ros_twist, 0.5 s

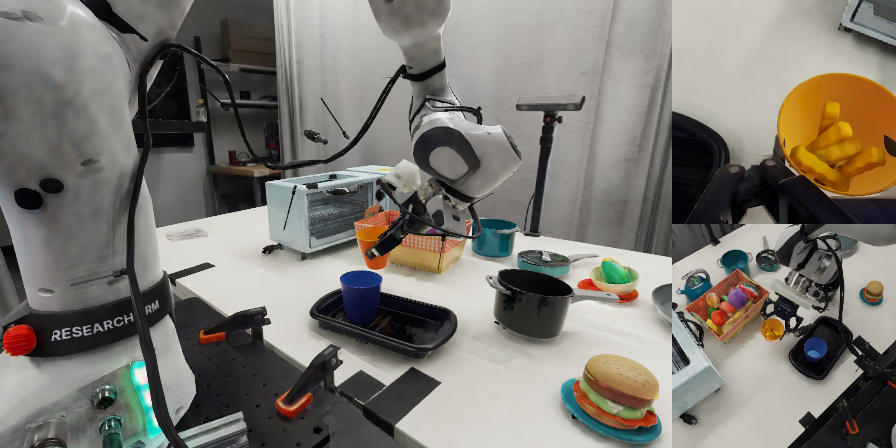R 524 101 89, -15 74 -66, 93 34 17, 71. Camera -58 -401 351, 66 71 -26, 73 -69 -3

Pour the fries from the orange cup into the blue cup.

twist: {linear: {x: -0.022, y: -0.002, z: 0.009}, angular: {x: 0.02, y: -0.25, z: 0.34}}
gripper: {position: 0.031}
